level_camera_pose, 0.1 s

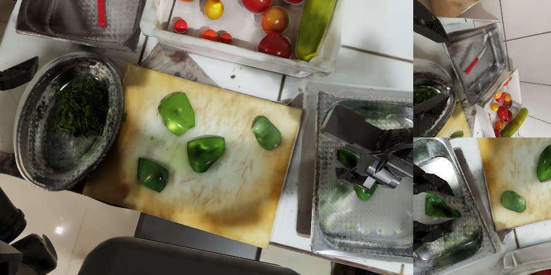R 287 687 88, -2 99 11, 49 -9 87, 47. L -367 636 317, 50 58 65, 80 -1 -60, 103. Camera 770, 0 98 19, 100 0 0
R572672272498599511549491587047 L408659329550558565580499440103

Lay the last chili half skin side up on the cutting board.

R576672274500600507556494583048
